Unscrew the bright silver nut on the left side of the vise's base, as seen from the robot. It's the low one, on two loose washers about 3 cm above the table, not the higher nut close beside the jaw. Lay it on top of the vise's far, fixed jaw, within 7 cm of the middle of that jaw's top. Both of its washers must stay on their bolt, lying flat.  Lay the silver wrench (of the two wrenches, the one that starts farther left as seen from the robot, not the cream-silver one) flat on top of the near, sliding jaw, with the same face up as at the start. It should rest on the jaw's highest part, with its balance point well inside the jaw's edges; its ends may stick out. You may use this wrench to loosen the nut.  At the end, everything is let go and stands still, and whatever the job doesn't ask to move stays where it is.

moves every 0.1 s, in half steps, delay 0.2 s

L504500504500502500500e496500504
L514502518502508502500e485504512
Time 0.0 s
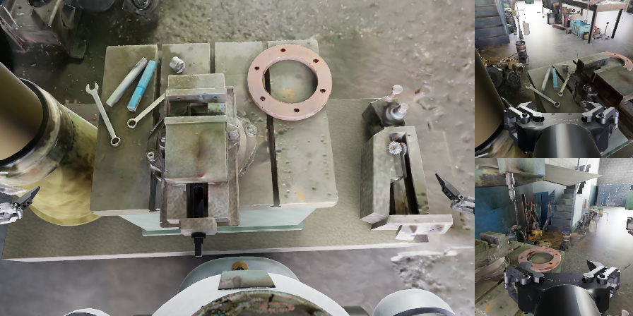C571 R614672309457525587590500545102e593686180 L389670300531556577593499463102e395641159

L528504535506516505500e471506529
L545504549508524505500e457508544
L560506561509530507500e445508559
L575508570511536509500e436504574
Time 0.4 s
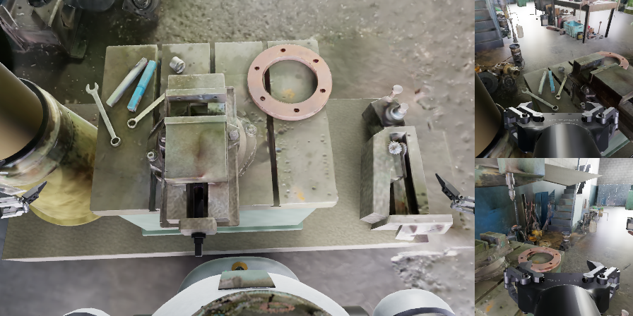C571 R614672309457525587590500545102e593686180 L394671305536555575589503455102e391642163

L591508574513542513500e430500589
L601510573514548516500e429492603
L609512568514552520500e429482617
L614518558514554524500e436468628
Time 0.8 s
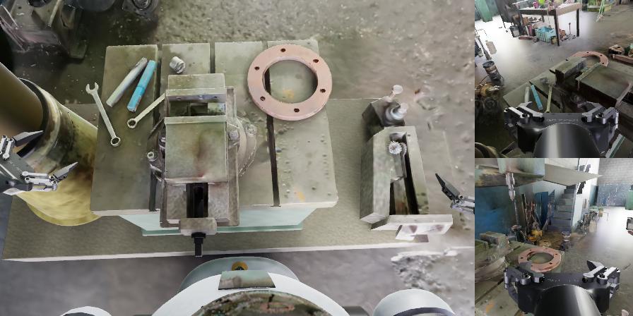C571 R614672309457525587590500545102e593686180 L410672319552553567573514433102e378642179

L616520547515558528500e443454635
L609528536513560532500e455438640
L596534524512560536500e467424641
L577542510512560539500e484410635
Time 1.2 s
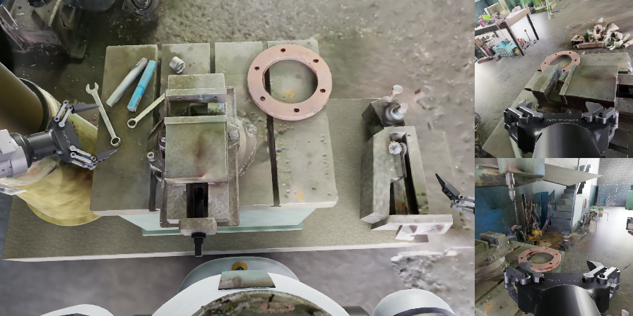C571 R614672309457525587590500545102e593686180 L437676331567559546530535411102e365632209

L554546502510560541500e499398627
L531548495507558543500e513388620
L492546495507554549500e529380602
L470540495505550549500e541380589
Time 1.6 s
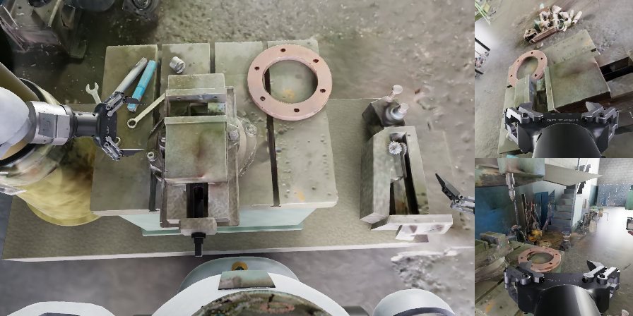C571 R614672309457525587590500545102e593686180 L450684332564573525484544411102e363615232

L448530494503546549500e552382574
L428520498501540548500e558386557
L415506501501534546500e564394543
L407494504499530544500e565404531
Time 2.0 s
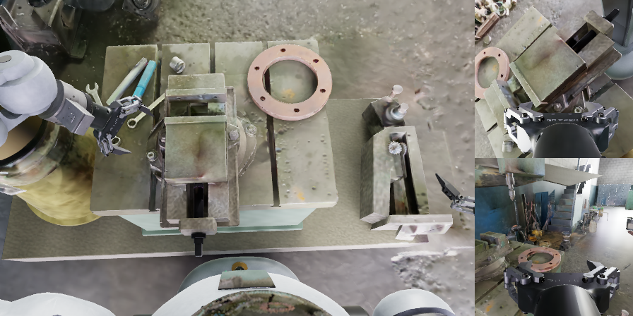C571 R614672309457525587590500545102e593686180 L442692330537593507436530429102e373589251

L409484504498524540500e562416523
L417478505498520536500e557430514
L429476504499514528500e548446507
L445478504500510520500e536460502
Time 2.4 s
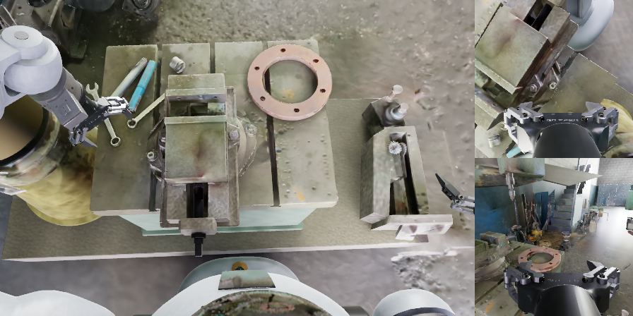C571 R614672309457525587590500545102e593686180 L424690330509600501418508443102e385571256

L465486504501504512500e520478500
L488494503e508492501
L496498502
hold
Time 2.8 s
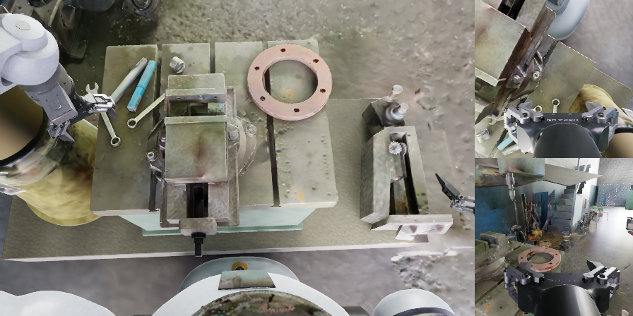C571 R614672309457525587590500545102e593686180 L417687331500600500415500447102e390565257

hold
hold
L506508503500506500460
L514520503500512500460
L534546502498524500460
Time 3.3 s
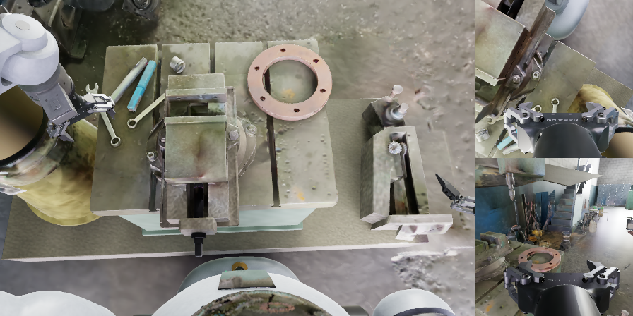C571 R614672309457525587590500545102e593686180 L417687331500600501415500447097e390565258

L550566501498534500460
L564584499498542500471
L568592499498546498483
L569600497496548498495e514554572
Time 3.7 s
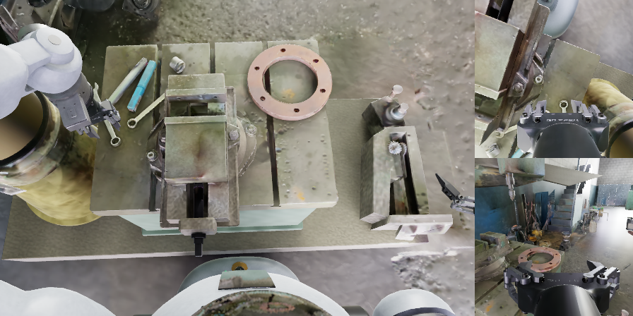C571 R614672309457525587590500545102e593686180 L425699333499600502405499468036e392570267

L562602499498548500500
L544598499498536500500
L526596497498526498500
L508574501498516498500
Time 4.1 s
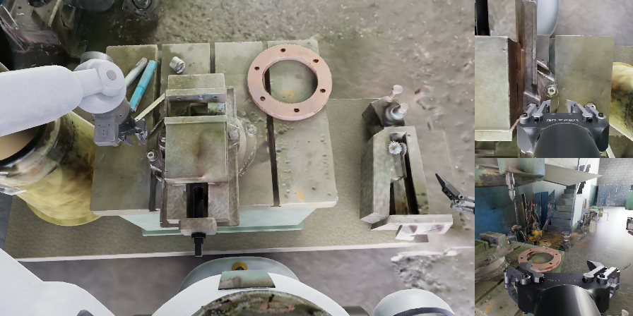C571 R614672309457525587590500545102e593686180 L436717333499600501400499497032e395579279

L504552498498508500500e519522530
L504532504e522506522
L500528498
L498516498
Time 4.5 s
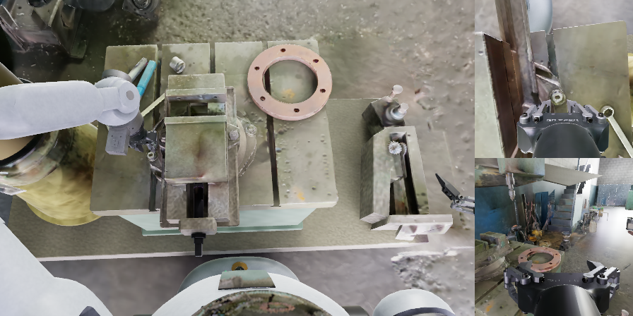C571 R614672309457525587590500545102e593686180 L438731333500600500400500508032e398587286

L500506498
hold
hold
L502506496500504498500
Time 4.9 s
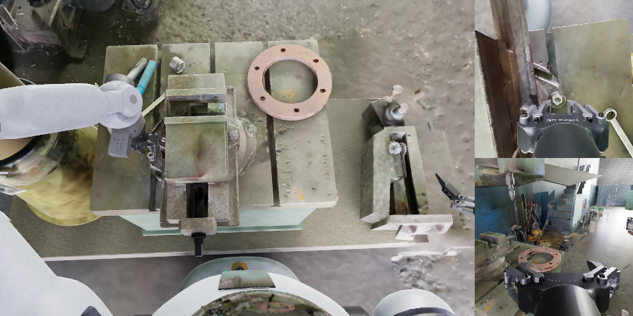C571 R614672309457525587590500545102e593686180 L438732333500600500400499508032e399588288

L505510492500508500500
L503510492500504500491
L505508494500502500491
L502506496500500500470e512494505
L502504496498500500475e512492505
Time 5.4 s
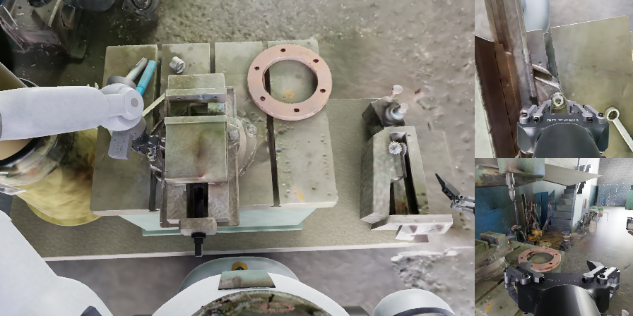C571 R614672309457525587590500545102e593686180 L438734333500600501401499511027e399588288

L500500496498500500482
L500500496498500498482
L500500496500500500482
hold
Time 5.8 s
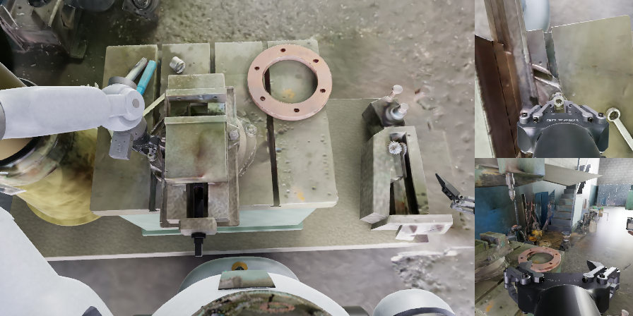C571 R614672309457525587590500545102e593686180 L438734333500600501401500511019e401588289

hold
hold
hold
L500500498498494500490
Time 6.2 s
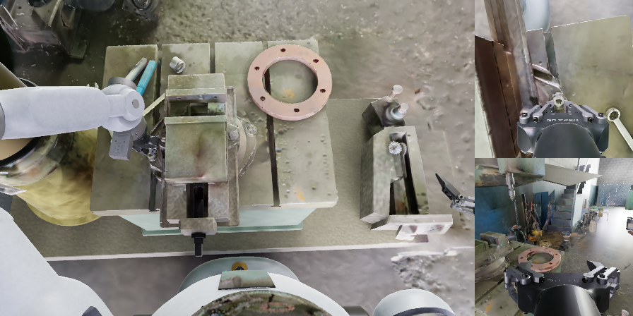C571 R614672309457525587590500545102e593686180 L438734333500600501401499511019e401588289

L500500498498488500490
L500500498500482500490
L500500498500478500490
L500500498500476500490
L500500498500474500490
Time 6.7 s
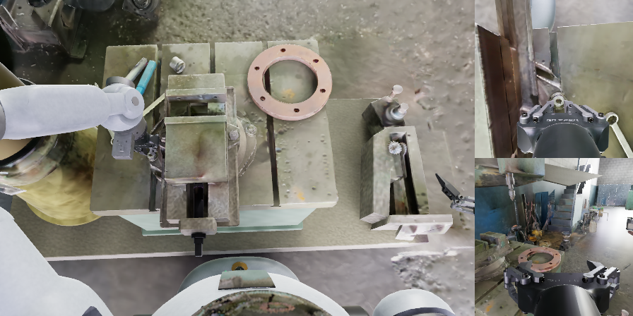C571 R614672309457525587590500545102e593686180 L438734333500600501400500499019e401588289

L500500498500470500490
L500500498500468500490
L500500498500468500490
L502500498500468500490
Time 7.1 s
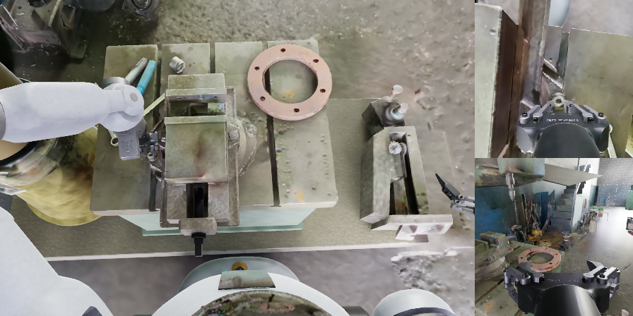C571 R614672309457525587590500545102e593686180 L438734333500600501402500480019e401588289

L502500498498466500490
L500500498498464500490
L500500498500458500490
L502500498500454500490
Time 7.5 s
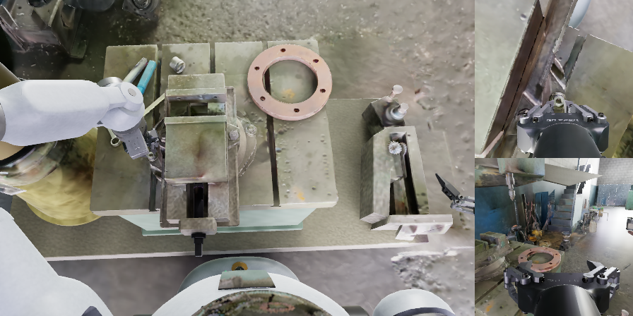C571 R614672309457525587590500545102e593686180 L438734333499600501410500456019e400588289

L502500498500452500490
L502500498500450500490
L502500498500448500490
L502498498498444498490
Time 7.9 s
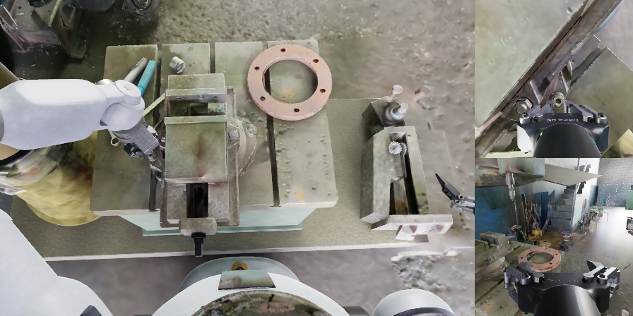C571 R614672309457525587590500545102e593686180 L438734333499600501434500425019e398590288

L502498498498444498490
L502498500500444500490e492508497
L502498500500444500490e496506500
L502498498500446500490
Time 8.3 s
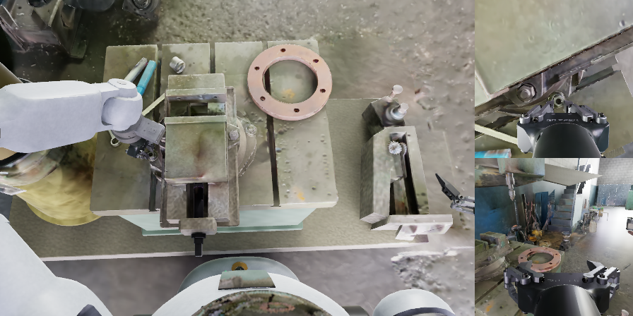C571 R614672309457525587590500545102e593686180 L438734333499600500465500406019e395593287

L502498500500444500490
L504500500500444500490
L504500500500444498490e500502500
L504498500500444498490e521476508
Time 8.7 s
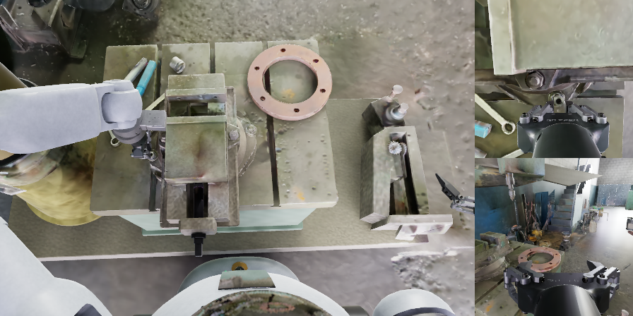C571 R614672309457525587590500545102e593686180 L438733333499600500506500400019e394594287

L502498500500448500490
L502498500500450500490
L504496500500456500490e537466514
L504496502500464500490e533472512
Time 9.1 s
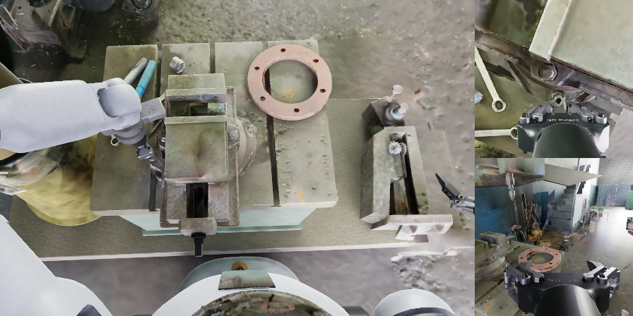C571 R614672309457525587590500545102e593686180 L438733332499600500550500414019e397591288

L502498502500474500490
L504498502500480498490
L504498502500488498490e519486506
Le521486508
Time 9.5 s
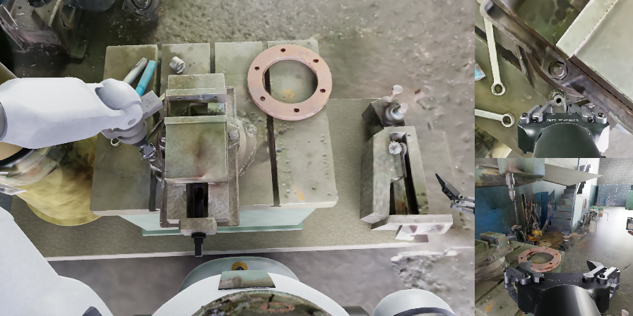C571 R614672309457525587590500545102e593686180 L438733332499600500568500426019e401587289

L502498502
L504498502
L504498502
L504498502
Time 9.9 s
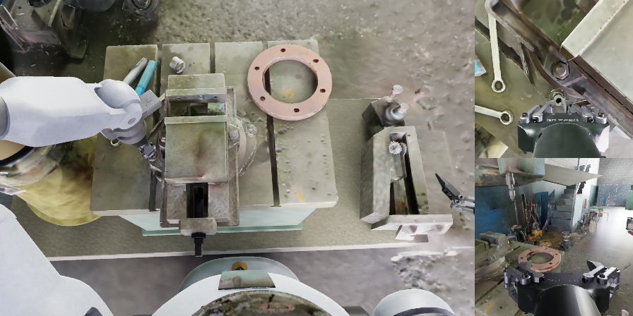C571 R614672309457525587590500545102e593686180 L438733332500600500569500428019e405584290

L504498502
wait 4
L502496500
L500492500
L500488500e538468506
L500488500e551460509
L490482499500504504490
L481478494497506506490
L486446501500514504490e540442482
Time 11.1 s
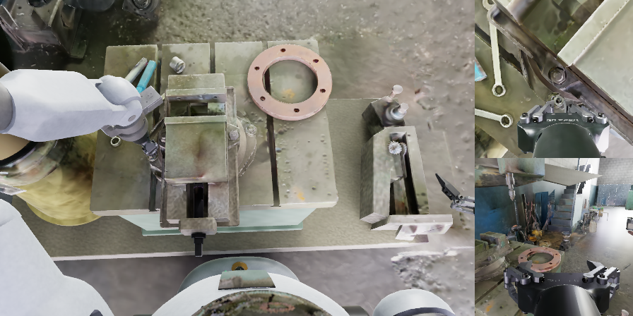C571 R614672309457525587590500545102e593686180 L440730333501600500568499427019e410578290

L486420502500518502490e554420470
L481396508502522504490
L479390504500524504490
L494390517500528504490e553428451
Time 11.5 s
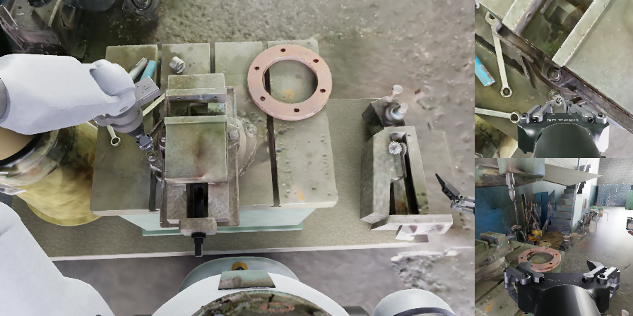C571 R614672309457525587590500545102e593686180 L439714334501600499558499418019e418566285

L505394533502530504490e566438463
L525424563504526504490
L543454585504516502490
L562484595502514502490
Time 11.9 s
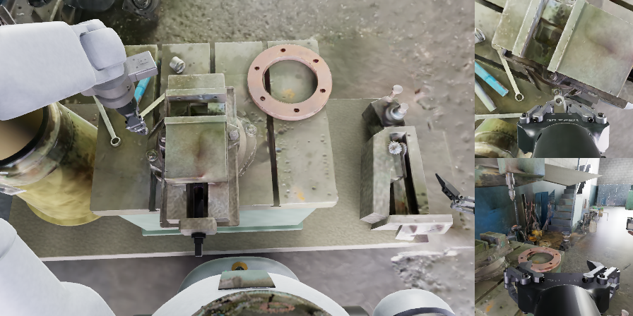C571 R614672309457525587590500545102e593686180 L442695337501600498541498409019e426556278

L563496603504514502490
L565504604504512502490
L565502604504512502490
L564506601504512502490e534570560
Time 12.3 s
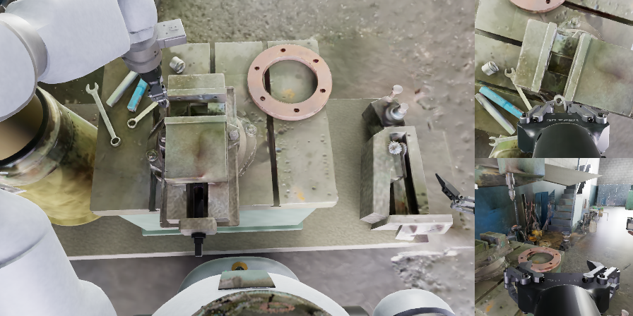C571 R614672309457525587590500545102e593686180 L456692354500600498530498405019e437561287

L560510601504512500490e528580559
L537528566
L510542539
L492538515
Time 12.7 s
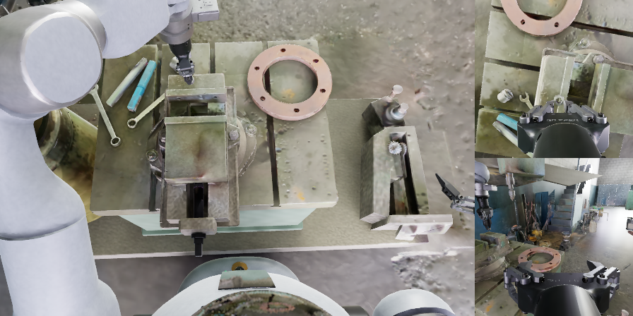C571 R614672309457525587590500545102e593686180 L472695373501600499521499402019e445574298

L491528507e483526512
L491512507502498502514e481516508
L491508505500498502513
L489504505502498502512
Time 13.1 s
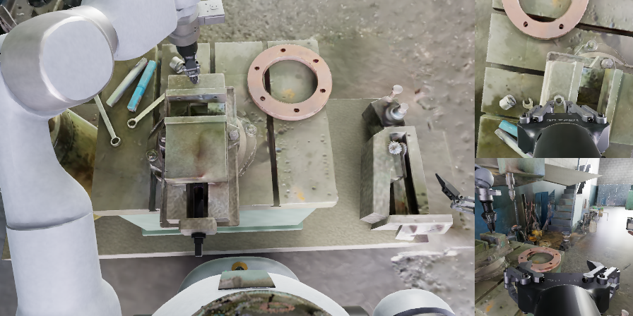C571 R614672309457525587590500545102e593686180 L472700374501600499521499402019e445579301

L489504505
L488504503
L490502503
L490502503
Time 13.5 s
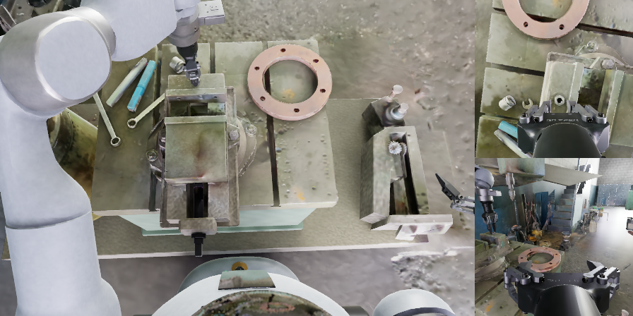C571 R614672309457525587590500545102e593686180 L472700374501600499521499402031e444580302

L494502501
L496502502
hold
hold
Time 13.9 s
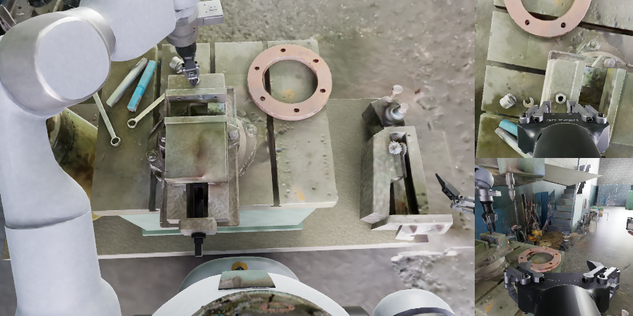C571 R614672309457525587590500545102e593686180 L471701374500600500522500402031e444580301

L500488500
L500474500
L482456500502490500500
L464450498502480500500
L434468497506460497500e440474476
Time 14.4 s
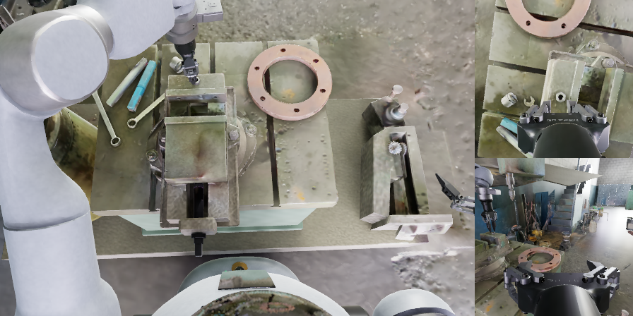C571 R614672309457525587590500545102e593686180 L470696374500600500524500403031e441578300

L418492495509442495500e427478472
L405504488507436495500
L407504488506440497500
L398502491508440499500e517458472
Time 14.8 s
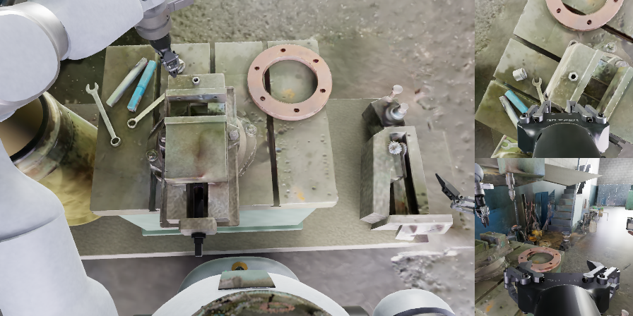C571 R614672309457525587590500545102e593686180 L456692375502600506554504416031e433572295

L397502489508438499500
L397504489508438499500
L399504489508438497500
L407512490508438497500
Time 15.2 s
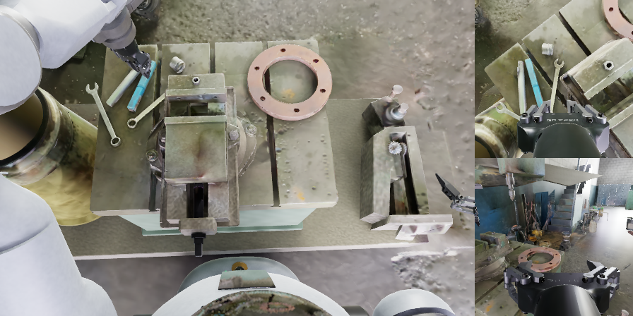C571 R614672309457525587590500545102e593686180 L435692374501599514589506454031e433565290

L412516493508436497500
L422528492508438497500
L424532494508442497500
L427562490504454496500e308576469
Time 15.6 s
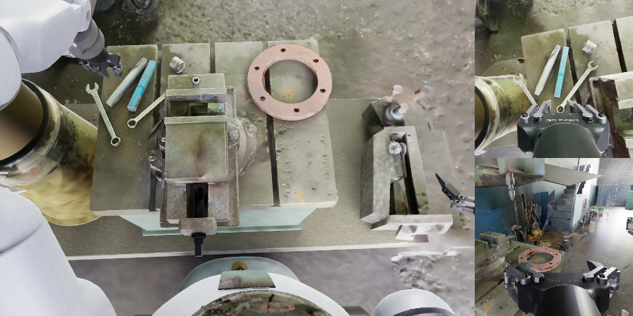C571 R614672309457525587590500545102e593686180 L417695373496598520600505500031e424567287

L436582493505462492500e320604473
L456600501507468493500
L467604507507470495500
L472602501504472496500e439604504
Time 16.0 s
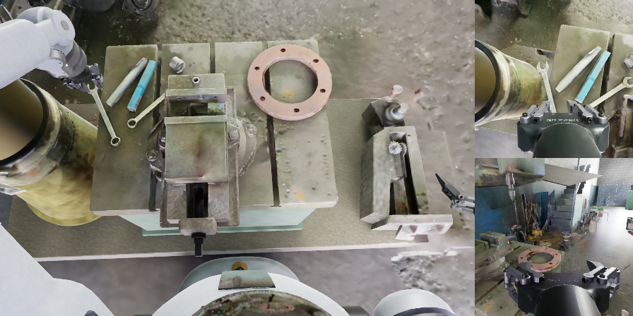C571 R614672309457525587590500545102e593686180 L401711371491597522596503529031e400582284

L472594501504474496500e454594501
L483562504504482498500
L488540503502488500500
L497514508e488526497
